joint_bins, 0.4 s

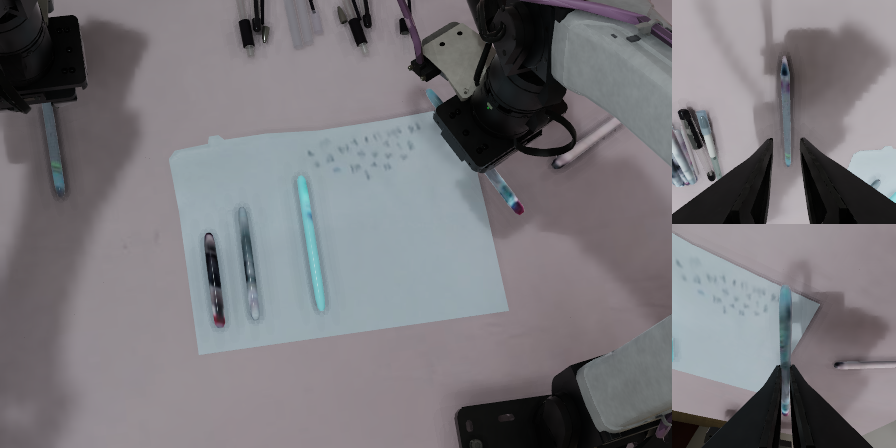R joints 9 96 58 -53 1 -18, 270 -267 73, -2 -1 -100, 46 -89 0, 7. L joints -26 125 92 -58 0 -29, 366 134 48, 0 1 -100, 6 -100 -1, 27. Camera -1 2 851, 26 -15 -95, -14 -98 12

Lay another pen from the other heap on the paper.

162 127 127 128 127 182 0 129 130 127 131 129 128 76
